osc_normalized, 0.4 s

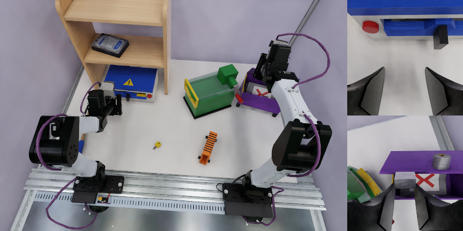R 460 -353 241, 82 -21 -53, -26 -97 -1, 30. L 367 309 64, 87 -3 -50, -4 -100 -1, 60. Camera -180 0 888, 52 2 -85, 6 -100 2

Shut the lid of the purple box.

[-0.148, 0.043, -0.327, 0.004, 0.014, -0.001, 0.44, 0.000, 0.000, 0.000, 0.000, 0.000, 0.000, -0.38]
